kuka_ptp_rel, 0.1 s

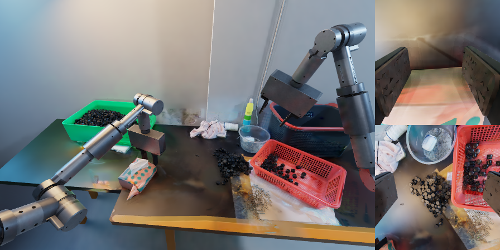R joints 152 -75 -80 -88 31 125 65, 651 -319 266, 38 4 -92, -62 -73 -29, 78. L joints 22 110 -87 -53 -16 108 -13, 654 163 34, 0 0 -100, -43 -90 0, 47. Torso joints 114. Base. Camera 80 0 606, 83 0 -55, 0 -100 0

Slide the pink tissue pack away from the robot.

R: GRIP(78.0)
L: PTP_REL {A1 0.78, A2 0.09, A3 0.38, A4 -1.47, A5 0.00, A6 0.55, A7 1.00}
L: GRIP(45.9)
